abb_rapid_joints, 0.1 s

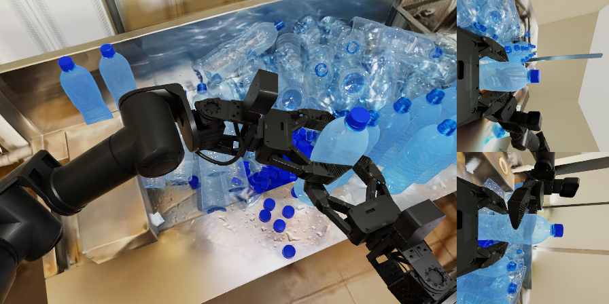R joints -43 -64 66 -121 -61 -5 -10, 517 -55 277, 71 70 -9, 70 -72 0, 72. L joints -45 34 -39 -110 49 36 -25, 513 -88 326, 31 -93 -19, -95 -31 0, 72. Camera 172 2 797, 47 19 -86, 38 -93 0
T_ROB_R: MoveAbsJ [-43.2,-64.0,66.1,-120.7,-61.2,-5.0,-10.0], vmax, fine, tool0;
T_ROB_R: g_MoveTo 71.8;
T_ROB_L: MoveAbsJ [-44.8,34.0,-39.1,-109.8,49.2,35.9,-25.1], vmax, fine, tool0;
T_ROB_L: g_MoveTo 71.9;

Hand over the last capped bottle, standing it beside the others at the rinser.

T_ROB_R: MoveAbsJ [-42.5,-63.6,66.7,-119.6,-60.3,-5.5,-9.6], vmax, fine, tool0;
T_ROB_R: g_MoveTo 94.2;
T_ROB_L: MoveAbsJ [-45.2,33.8,-38.4,-110.3,49.9,36.2,-25.0], vmax, fine, tool0;
T_ROB_L: g_MoveTo 31.3;
